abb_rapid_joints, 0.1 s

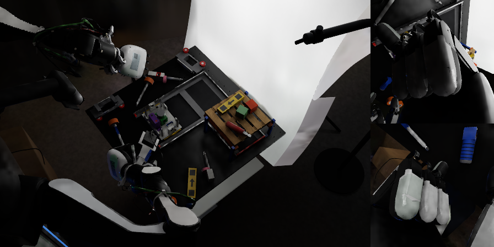R joints -45 -50 31 -100 24 -66, 255 -65 46, 40 -2 -92, 45 -87 21, 58, tips 35 112 72, 37 30 79, 23 74 6, 39 72 -7, 54 70 -20. L joints -3 -50 35 34 58 58, 371 186 163, -29 19 -94, 78 -51 -35, 25, tips 36 -99 73, 36 -48 76, 19 -74 13, 34 -73 -1, 48 -73 -14. Camera 27 -540 1142, 33 39 -86, 76 -65 0
T_ROB_R: MoveAbsJ [-45.0,-50.1,31.1,-100.0,23.7,-66.0], vmax, fine, tool0;
T_ROB_R: g_MoveTo 58.2;
T_ROB_R: Set_thumb [35.0,111.7,71.9];
T_ROB_R: Set_index [36.9,29.9,78.5];
T_ROB_R: Set_middle [23.1,74.3,5.8];
T_ROB_R: Set_ring [38.7,72.3,-6.9];
T_ROB_R: Set_little [54.2,70.4,-19.5];
T_ROB_L: MoveAbsJ [-2.6,-49.7,35.1,34.5,57.8,58.2], vmax, fine, tool0;
T_ROB_L: g_MoveTo 25.4;
T_ROB_L: Set_thumb [36.0,-99.1,73.4];
T_ROB_L: Set_index [35.6,-47.7,76.2];
T_ROB_L: Set_middle [19.3,-73.6,13.4];
T_ROB_L: Set_ring [34.0,-73.3,-0.5];
T_ROB_L: Set_little [48.4,-72.9,-14.4];

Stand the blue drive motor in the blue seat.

T_ROB_R: MoveAbsJ [-45.5,-50.2,31.2,-98.9,24.0,-66.7], vmax, fine, tool0;
T_ROB_R: g_MoveTo 61.9;
T_ROB_R: Set_thumb [35.1,111.3,71.9];
T_ROB_R: Set_index [36.9,30.4,78.5];
T_ROB_L: g_MoveTo 31.5;
T_ROB_L: Set_thumb [36.0,-98.6,73.2];
T_ROB_L: Set_index [35.6,-48.0,76.1];
